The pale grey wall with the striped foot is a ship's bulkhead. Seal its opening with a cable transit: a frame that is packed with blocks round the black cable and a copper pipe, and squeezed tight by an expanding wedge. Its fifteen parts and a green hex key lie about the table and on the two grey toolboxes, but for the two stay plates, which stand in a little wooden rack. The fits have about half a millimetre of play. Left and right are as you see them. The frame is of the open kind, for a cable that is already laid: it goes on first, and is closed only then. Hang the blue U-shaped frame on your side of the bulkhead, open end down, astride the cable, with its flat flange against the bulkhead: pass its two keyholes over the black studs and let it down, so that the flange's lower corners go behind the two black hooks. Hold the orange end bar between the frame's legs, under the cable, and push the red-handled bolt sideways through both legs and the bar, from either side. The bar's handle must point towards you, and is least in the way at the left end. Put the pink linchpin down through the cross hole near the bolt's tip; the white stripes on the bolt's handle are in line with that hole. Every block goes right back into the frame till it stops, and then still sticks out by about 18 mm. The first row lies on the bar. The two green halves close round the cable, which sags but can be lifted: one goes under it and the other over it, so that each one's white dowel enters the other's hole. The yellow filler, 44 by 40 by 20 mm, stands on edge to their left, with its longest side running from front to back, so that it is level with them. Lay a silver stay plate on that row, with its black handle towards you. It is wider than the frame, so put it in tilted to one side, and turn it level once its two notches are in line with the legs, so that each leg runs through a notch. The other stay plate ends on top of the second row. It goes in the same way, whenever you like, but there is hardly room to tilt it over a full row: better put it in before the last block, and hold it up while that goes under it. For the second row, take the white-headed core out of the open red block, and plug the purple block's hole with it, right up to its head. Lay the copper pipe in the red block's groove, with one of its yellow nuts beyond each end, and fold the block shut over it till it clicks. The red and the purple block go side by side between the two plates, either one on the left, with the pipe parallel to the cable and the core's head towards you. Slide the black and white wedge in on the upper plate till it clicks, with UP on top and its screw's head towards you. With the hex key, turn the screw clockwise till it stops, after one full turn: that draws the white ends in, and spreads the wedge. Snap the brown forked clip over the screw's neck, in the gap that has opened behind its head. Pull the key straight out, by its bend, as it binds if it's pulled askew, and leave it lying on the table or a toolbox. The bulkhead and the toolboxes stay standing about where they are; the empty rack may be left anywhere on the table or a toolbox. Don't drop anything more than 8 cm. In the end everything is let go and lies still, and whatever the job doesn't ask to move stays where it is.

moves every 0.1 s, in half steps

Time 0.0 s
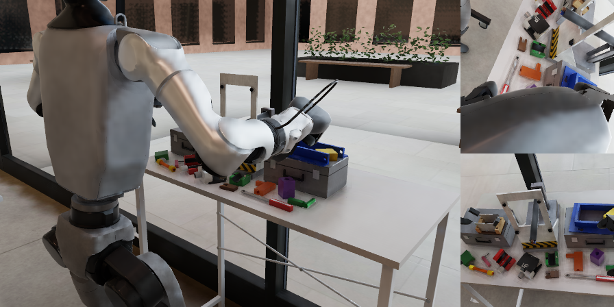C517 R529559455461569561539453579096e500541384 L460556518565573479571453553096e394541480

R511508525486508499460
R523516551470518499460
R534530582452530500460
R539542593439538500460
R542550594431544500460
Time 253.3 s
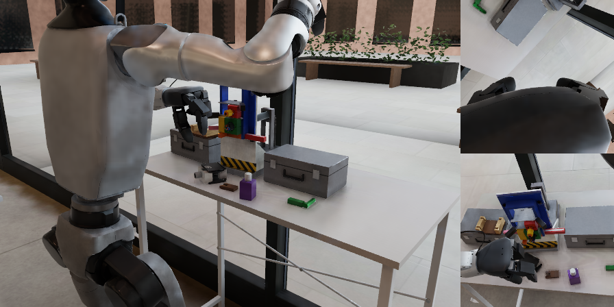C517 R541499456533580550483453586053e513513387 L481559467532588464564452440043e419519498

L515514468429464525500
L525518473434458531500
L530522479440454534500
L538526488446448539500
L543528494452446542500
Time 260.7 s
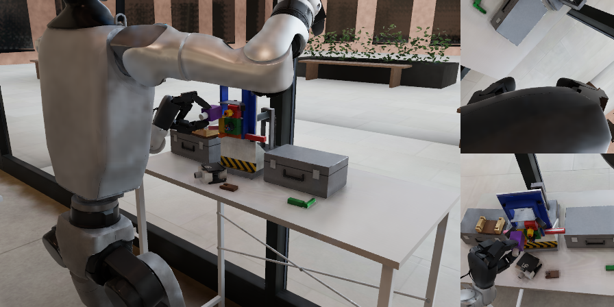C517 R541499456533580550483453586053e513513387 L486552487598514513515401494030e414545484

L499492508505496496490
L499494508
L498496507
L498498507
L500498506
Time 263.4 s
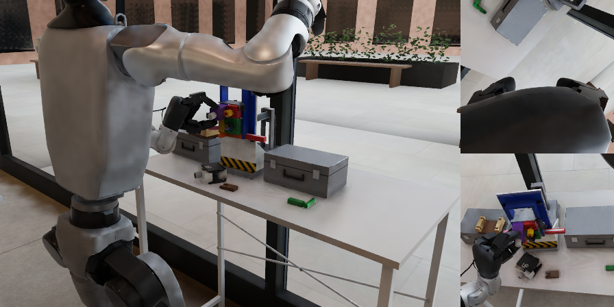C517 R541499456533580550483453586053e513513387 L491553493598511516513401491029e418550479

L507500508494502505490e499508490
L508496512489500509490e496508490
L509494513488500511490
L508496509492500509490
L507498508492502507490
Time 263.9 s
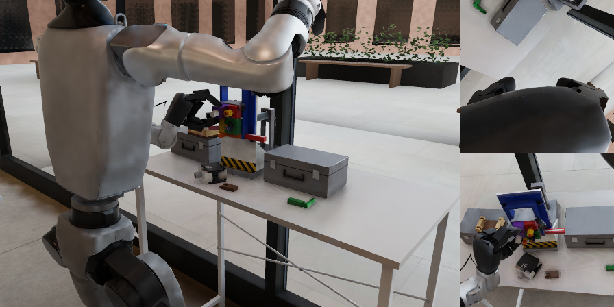C517 R541499456533580550483453586053e513513387 L492552494597517515518402496029e418550478

L507498508491502505490
L508496509491500505490
L509494508494500505490
L507496505
L505496503
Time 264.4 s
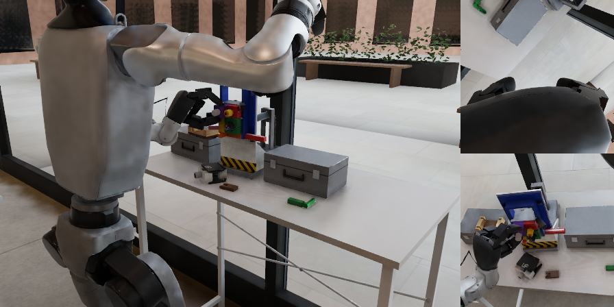C517 R541499456533580550483453586053e513513387 L493552495597521514521402500029e418550478

L504496502
L504496502
L504496502
L504498502
L504498502
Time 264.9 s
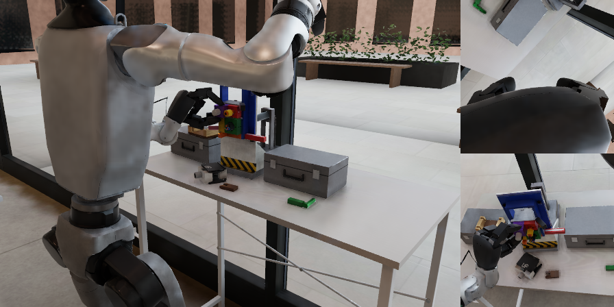C517 R541499456533580550483453586053e513513387 L493552496597521514521402501029e418550478

L503498500
hold
hold
hold
R483524514503498497526
R467546526509494495526
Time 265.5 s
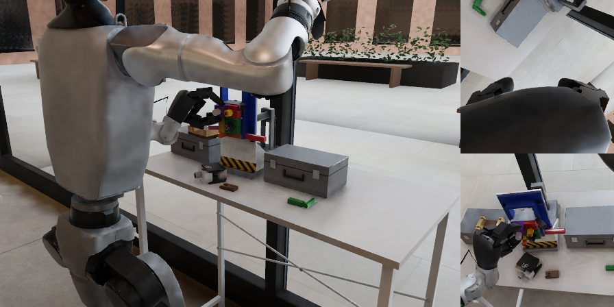C517 R540503457532580551483452586061e513516387 L493552496597521514522402501029e418550479

R443572539515490490522
R430578545522488486514
R422586547524488485510
R419592547524488482508
R416594544524488482506
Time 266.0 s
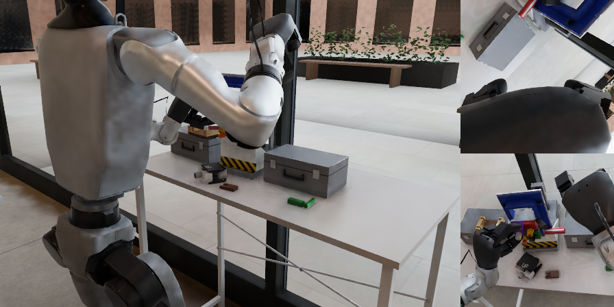C517 R527521466531571563475442578073e509532388 L493552496597521514522402501029e418550479

R412598542524486482506
R408598540521486482505
R405600540521486482505
R405602537521490482505
R401602536521490482505
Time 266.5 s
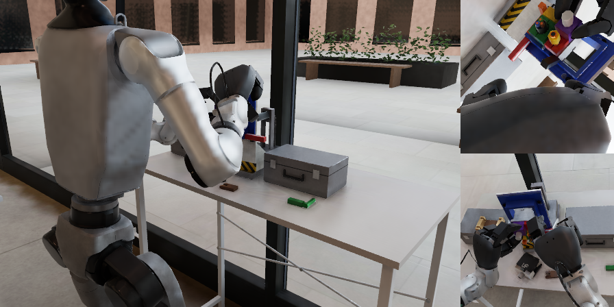C517 R508545476532554578463431563074e494551393 L493552496597521514522402501029e418550479

R397598531518490479505
R396592530518490479500
R426564528514492483500
R457538527508494488500
R478514517505494493500e508500522
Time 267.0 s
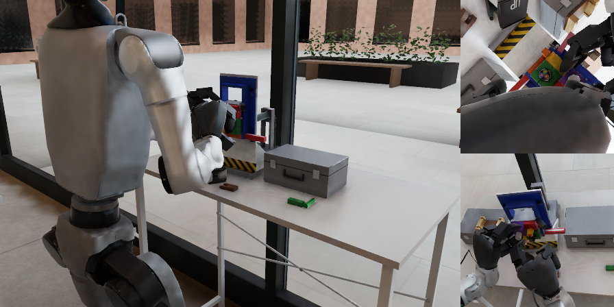C517 R496560481537542583454431555075e483557400 L493552496597521514522402501029e418550479

R479502510503494497500e512498511
R479498503503494503500
R480498501503496503500
R480496501503496503500
R480496501
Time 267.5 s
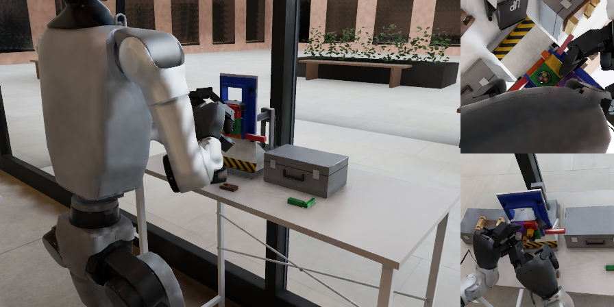C517 R495561482537541583452431555075e485557401 L493552496597521514522402501029e418550479

R486496502
R490496501
R493498501
R496498501
hold
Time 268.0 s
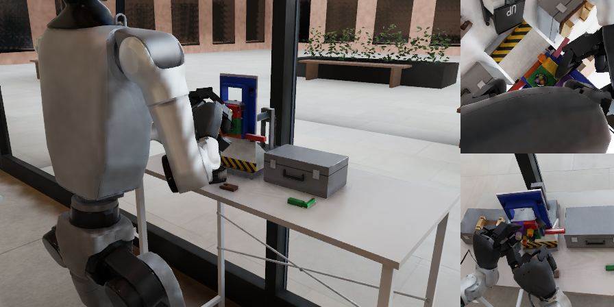C517 R493560482535541584452430554075e484557402 L493552496597521514522402501029e418550479

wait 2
R504500505
R506500510
R507502508
R505504503e512496505
R504504502e511496501
R501504502
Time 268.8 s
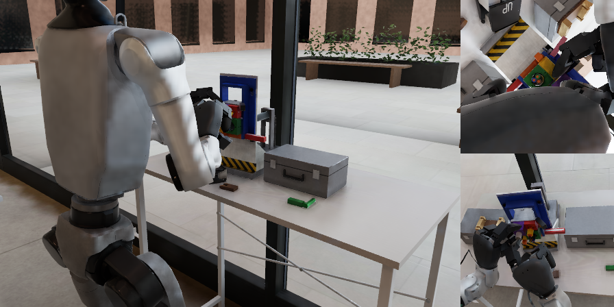C517 R493560483535539585451430553075e486557403 L493552496597521514522402500029e418550479

R504506499
R504504499
R504504499
R503504500
hold
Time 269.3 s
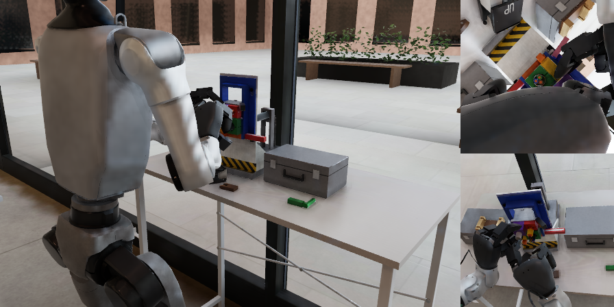C517 R494560483535541584452430554075e486557403 L493552496597521514522402500029e418550479

hold
hold
hold
L502498499500500500514
L502498499500500500513
L502498499500500500511
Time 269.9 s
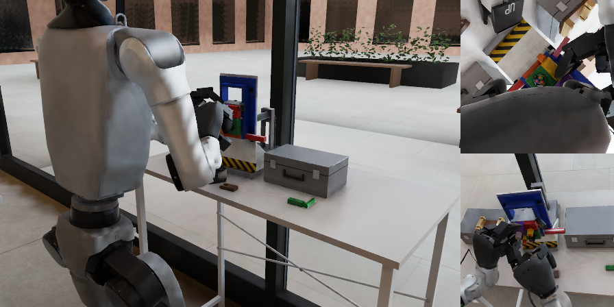C517 R494561483535541584452430554075e486557403 L494552496596522514522403500031e418550479

L500498497499502498506
L497500497499502498505
L499500498499500498505
L499502498499500498505
R504500505 L514500504503500503505
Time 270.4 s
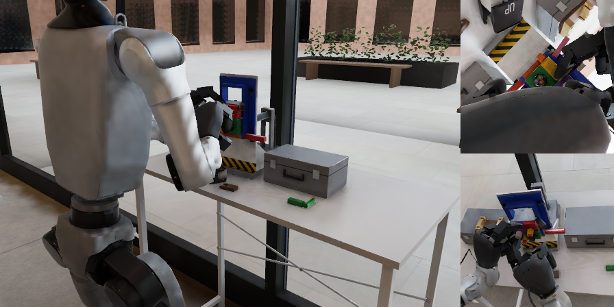C517 R494560483535540584452430553075e486557403 L494551496597521514521402500033e418550479

R508500509 L517500507
R509500508 L517502507502502506500
R500500500 L500500500500500500500
R500500500
L500498500
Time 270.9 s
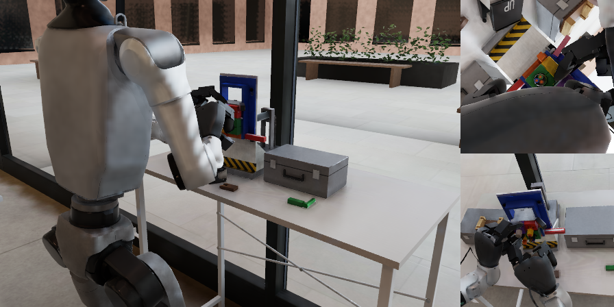C517 R495560484536540584452431554075e486556404 L495551496597521513521402499033e419549479

hold
hold
R504500505
R509500508
R509500508
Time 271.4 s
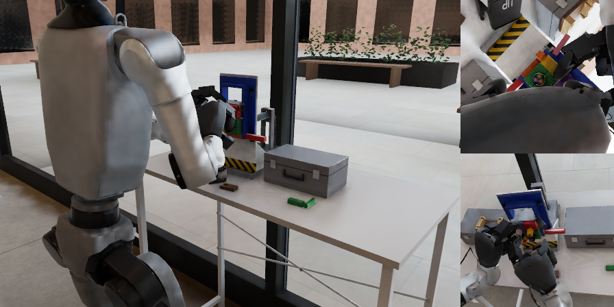C517 R496560485535540584452431553075e487556405 L495551496597521513521402499033e419549479

R511502509
R511500512
R511500512e515494514
R507502508e514494509
R503502503
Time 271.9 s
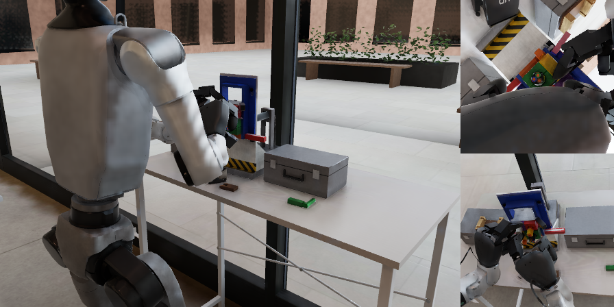C517 R497560487535540585451430553075e489556407 L495551496597521513521402500033e419549479

R503502500
R503502500
hold
hold
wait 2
R494500490 L483500496500500500516
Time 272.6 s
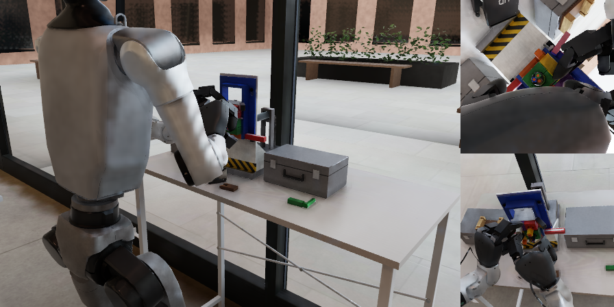C517 R497560487535540585452430553075e488556406 L495551496597521513521402500034e418549479

R486500478 L466500495500500500516
R478498463503502503500 L454516484518508511514
R475492453505502503500 L452528475536516519510
R514492434511514519500 L458550467553526533507
R555490420516526534500 L465564466558528539506
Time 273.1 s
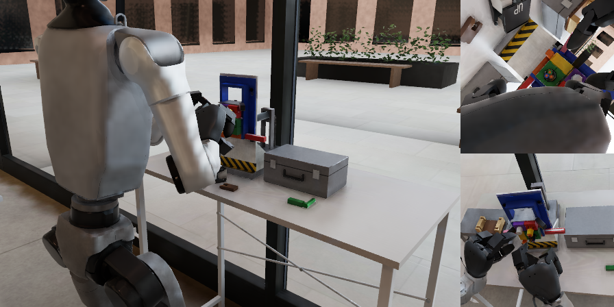C517 R497562477537543582462426556075e486556398 L485556493594531511533408477044e410547481

R587490411520534544500 L475578474559528544505
R595488412520536544500 L478584484562528547505
R597488410520534541500 L483590493562526550505
R597488410519534540500 L483596499563526551505
R598490409519534540500 L483600502560524551500
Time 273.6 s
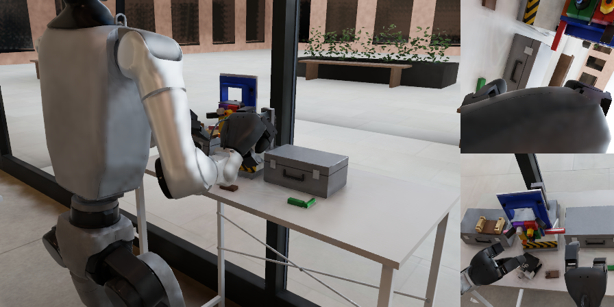C517 R518562457544549575505415552075e485552385 L482573490582556513549443434045e411543485

R598490409520534538500 L483602504562524552500
R599490406519534537500 L486590505554520546500
R600490405517534535500 L484578506547518539500
R600490405517536535500 L485550508528510523500
R602490403516536537500 L488526508515504514500
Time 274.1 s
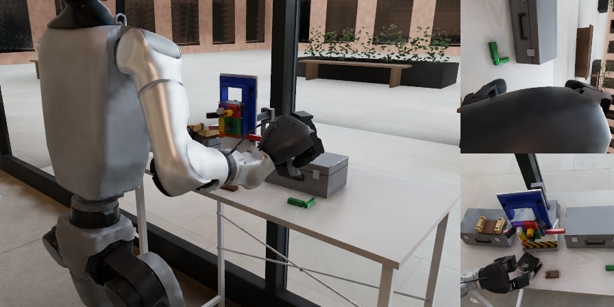C517 R539561438547554570543417536075e485548378 L481587490569569523548481414045e416542487

R602492401516536537500 L491514508504500507500
R603494397515536535500 L491512505502498506500
R589494407513532531500 L491512505502498506500
R578494416510528526500 L490512506501498507500
R549492447506518513500 L491512505501498507500
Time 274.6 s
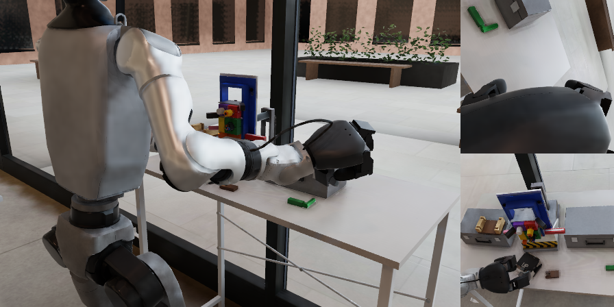C517 R557562421546560565569430516075e488545375 L481588490569568523547482414045e417542487

R526490469503510503500 L491510505500498506500
R510492484499506496500 L491510502
R507492486498504494500 L493508504
R505492488498504494500 L493510504
R505492488496504495500 L491510502
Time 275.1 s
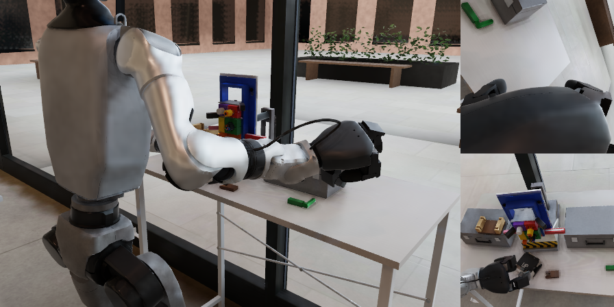C517 R558562419547560564571431513075e489544376 L481588490569568523547482413045e417542487

R504494489 L493510504
R502494493 L493508504500498506500
R502494499 L493510504500498506500
R500496500 L493510504
L493508504
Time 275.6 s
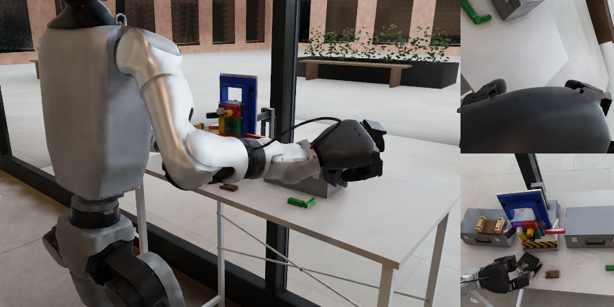C517 R559561418549561563570430513075e489544375 L481588490569568523547482413045e417542487

L493508504
L493508504501498504500
L493510504502498506500
L493510504502498506530
L493510504501496507530
L492510507500496506525
L491510505500496506517
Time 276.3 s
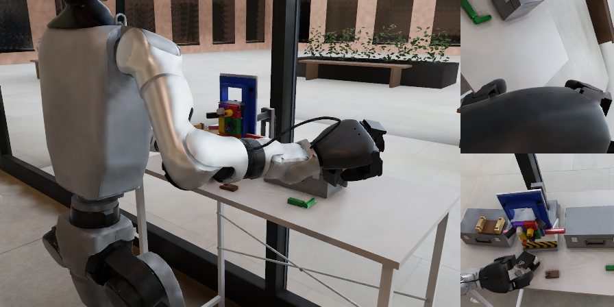C517 R559561418549561563570430513075e489544375 L481588491568569524548483414065e417542487

L491510502500498506512
L497502500500500500509
L500498500502502499507
L500498500500502497506
L500498500500500500505
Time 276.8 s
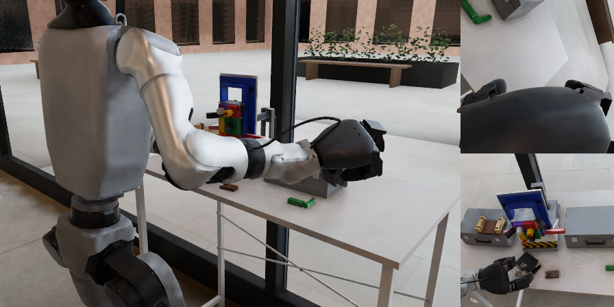C517 R559561418549561563570430513075e489544375 L480589491567571524549484414071e416542487

L501498502500500500505
L504504502
L504510502
L505514506
L504516507503500503500
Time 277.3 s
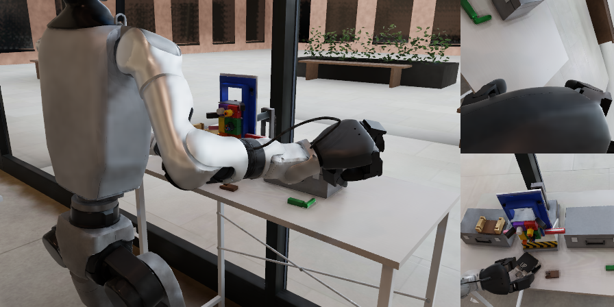C517 R559561418549561563570430513075e489544375 L480591491566571524549483414071e418543486

L504512507
L504512507
L508512506
L508514506
L507514508
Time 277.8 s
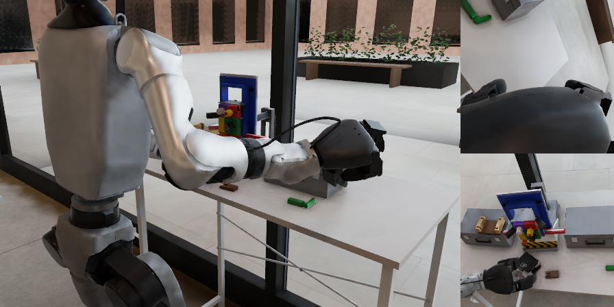C517 R559561418549561563570430513075e489544375 L482594491566571524548484414071e422545484

L504512507
L502506506
L502504506
L501502504
L501502504
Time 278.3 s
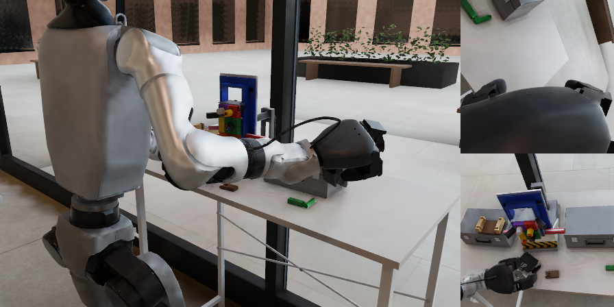C517 R559561418549561563570430513075e489544375 L482595492567570524548484414071e424546483

hold
hold
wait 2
L500502503501500504460
L500502503501500504460
L500502497500500503460
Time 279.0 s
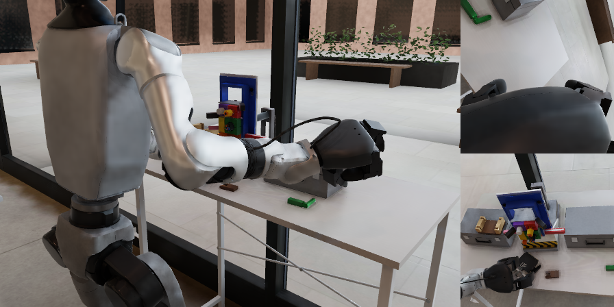C517 R559561418549561563570430513075e489544375 L482595493566571526549486414059e424545483

L502502493498502501460
L500502494498502501460
L500502497500502500460
hold
hold
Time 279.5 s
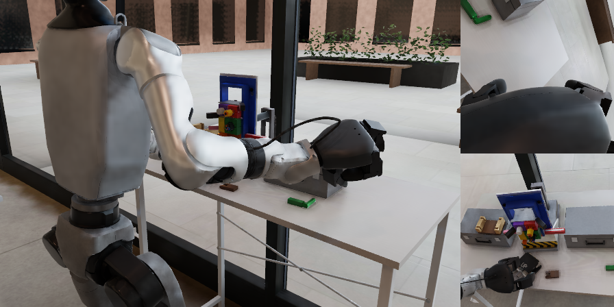C517 R559561418549561563570430513075e489544375 L482595493566571525548485414059e425545483

hold
hold
L499502498498500501517
L499502498498500501517
L499502498498500501515
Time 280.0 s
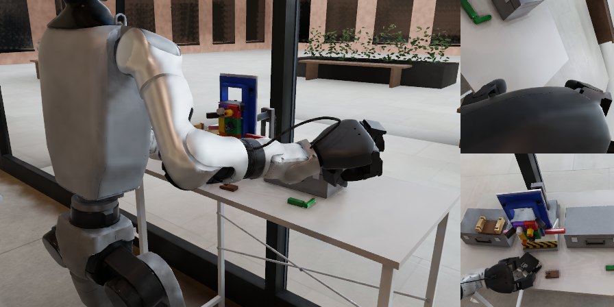C517 R559561418549561563570430513075e489544375 L482595492566571524548485413063e425545483

L500502500500498500510
L500502503501498502508
L498502504501498502506
L498502504501498502505
L498502504501498502505
L498502504501498502505
L494502508502508509505
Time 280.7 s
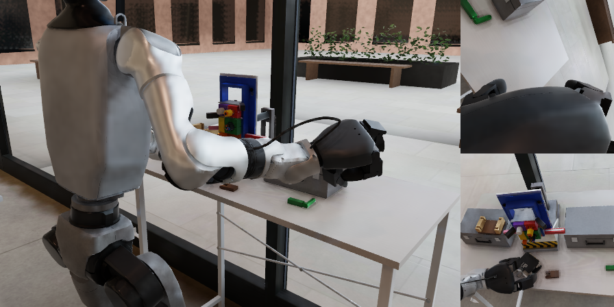C517 R559561418549561563570430513075e489544375 L482595492566571523547484413067e425545483

L491502511504518517505
L491502511504524523505
L492500509503526521500
L494498508502516514500
L494500508501506507500
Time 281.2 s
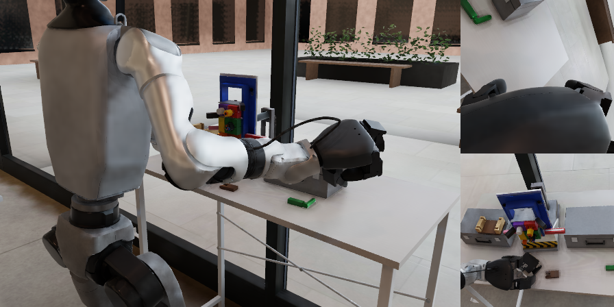C517 R559561418549561563570430513075e489544375 L481595492559579514534491406067e430542485

L495498510
L501496507
L501496510
L501496510
L501496507
